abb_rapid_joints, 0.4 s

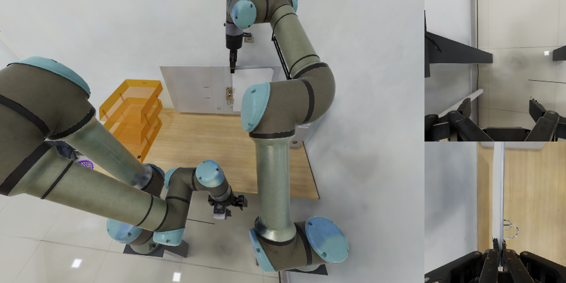R joints 101 -51 33 -76 -91 -75, 714 -25 356, 3 0 -100, -100 4 -3, 4. L joints -3 -100 151 -157 -90 -90, 116 -39 57, -1 -25 -97, 4 97 -25, 88. Camera -102 -11 771, 63 9 -77, 9 -100 -5
T_ROB_R: MoveAbsJ [101.5,-50.6,33.5,-75.5,-90.7,-75.4], vmax, fine, tool0;
T_ROB_R: g_MoveTo 4.4;
T_ROB_L: MoveAbsJ [-3.3,-99.8,151.0,-156.9,-89.9,-90.3], vmax, fine, tool0;
T_ROB_L: g_MoveTo 87.6;

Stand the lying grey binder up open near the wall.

T_ROB_R: MoveAbsJ [101.5,-50.4,34.4,-76.7,-90.8,-75.5], vmax, fine, tool0;
T_ROB_R: g_MoveTo 0.2;
